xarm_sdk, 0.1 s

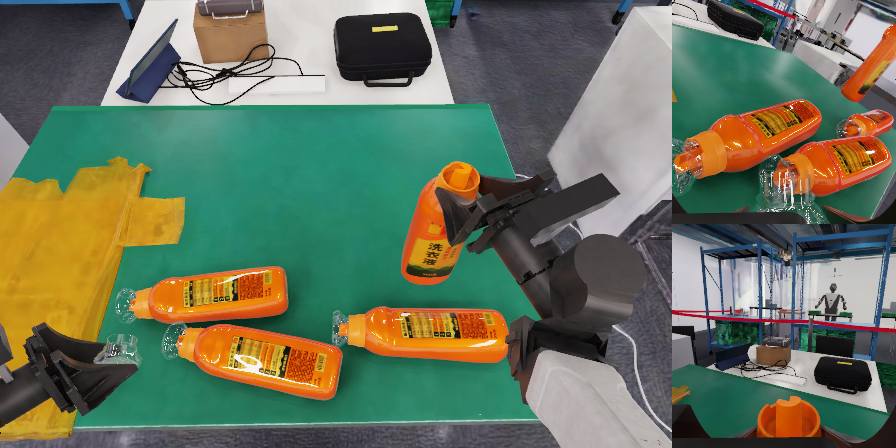R 454 -249 313, 89 44 15, 44 -90 3, 49. L 289 238 84, 69 -69 -21, -57 -70 42, 60. Camera 108 -92 715, 58 0 -81, 2 -100 1
right.set_servo_cartesian([453.7, -248.5, 312.8, 11.1, -81.5, -165.1])
right.set_gripper_position(563)
left.set_servo_cartesian([289.4, 237.7, 84.3, 116.6, -61.6, 21.1])
left.set_gripper_position(689)

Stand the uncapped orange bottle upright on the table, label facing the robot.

right.set_servo_cartesian([465.7, -267.0, 267.9, -9.3, -83.5, -143.3])
right.set_gripper_position(86)
left.set_servo_cartesian([312.9, 259.6, 56.3, 149.6, -80.3, -13.9])
left.set_gripper_position(227)
